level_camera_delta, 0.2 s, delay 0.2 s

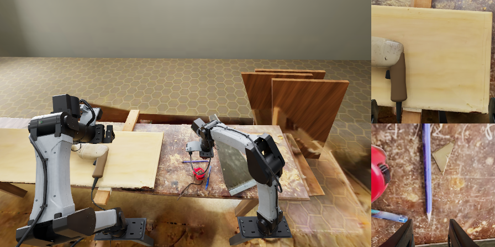R 84 765 436, -5 100 6, -1 -6 100, 32. L -353 509 380, -3 87 50, 100 2 4, 98. Camera 838, -2 75 66, 100 2 0

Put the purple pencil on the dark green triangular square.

R498504500500499499499
